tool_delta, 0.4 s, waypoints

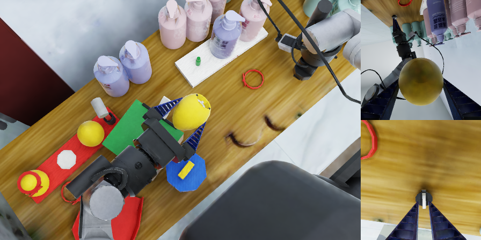R 381 1105 381, 0 100 0, 59 -1 80, 20. L 24 842 192, 65 27 71, -69 -19 70, 76. Camera 1135, 0 98 20, 100 0 0

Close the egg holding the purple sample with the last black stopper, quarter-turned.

R500500504501500500480 L499499501500499500485
